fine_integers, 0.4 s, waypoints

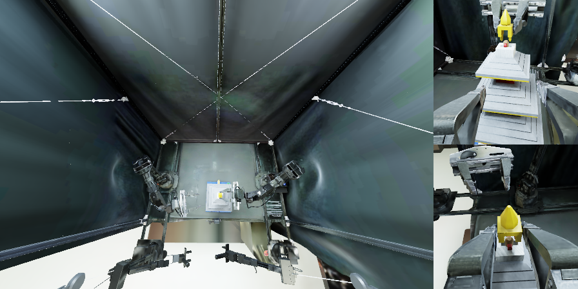R -138 -22 420, 2 96 -26, 100 -2 -1, 26. L -166 119 382, 18 -98 -4, -98 -18 4, 60. Camera -180 15 1234, 43 -1 -90, 1 -100 1
-13793,-2174,42029,-14247,-13857,-10789,2560,-16565,11909,38207,13906,-11075,12909,5980

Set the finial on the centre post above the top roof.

-13767,-2196,41212,-14224,-13874,-10792,1156,-16571,11905,38219,13914,-11054,12894,5990
